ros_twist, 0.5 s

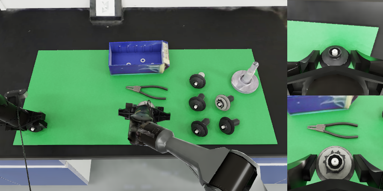R 385 -2 81, 64 -6 -76, -10 -99 0, 65. L 339 393 38, 7 -19 -98, -4 98 -20, 64. Camera -2 -5 849, 50 1 -87, 0 -100 -1

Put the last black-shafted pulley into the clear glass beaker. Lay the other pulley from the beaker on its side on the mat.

right_twist: {linear: {x: -0.001, y: -0.001, z: 0.071}, angular: {x: 0.00, y: 0.00, z: 0.00}}
right_gripper: {position: 0.024}
left_twist: {linear: {x: 0.034, y: -0.056, z: 0.049}, angular: {x: -0.16, y: -0.01, z: 0.25}}
left_gripper: {position: 0.023}
